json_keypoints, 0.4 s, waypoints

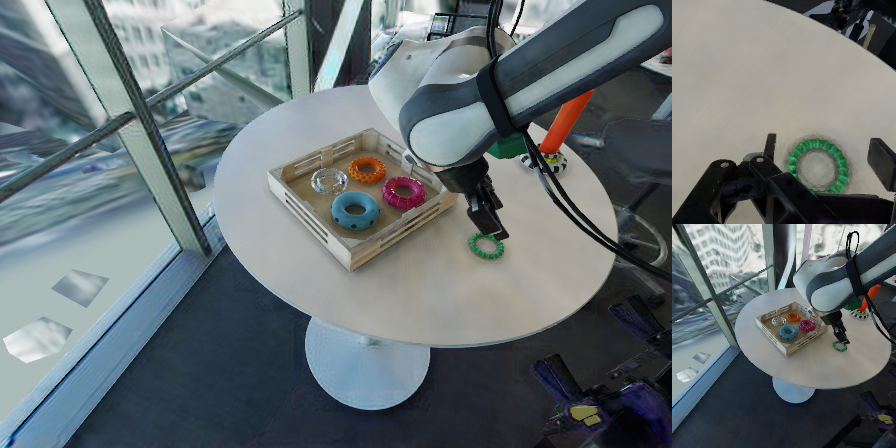R 499 70 64, -48 -51 -72, -75 66 3, 74. Camera 290 524 479, 60 -34 -73, -48 -88 1
{"arm": {"points": [556.2, 130.9, 150.3, 534.3, 38.8, 62.8, 463.8, 101.3, 65.4]}}

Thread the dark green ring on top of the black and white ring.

{"arm": {"points": [552.7, 147.7, 126.0, 531.8, 51.4, 41.4, 458.8, 118.8, 41.1]}}
